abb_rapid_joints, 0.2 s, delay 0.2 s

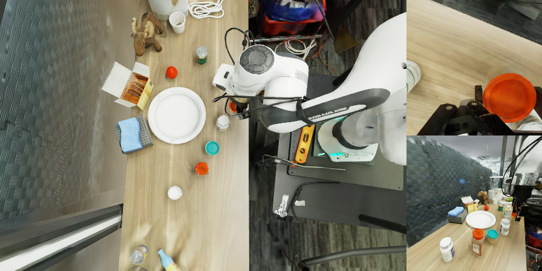R joints 6 -9 -8 -153 -3 145 -29, 415 -11 94, 1 0 -100, -48 88 0, 51. Camera 473 254 932, 4 -17 -99, -98 -18 -1
MoveAbsJ [5.6,-9.0,-7.5,-152.9,-2.5,144.6,-29.3], vmax, fine, tool0;
g_MoveTo 51.3;

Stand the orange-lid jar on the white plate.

MoveAbsJ [6.3,-11.6,-6.6,-142.5,-2.2,130.9,-28.3], vmax, fine, tool0;
g_MoveTo 11.0;
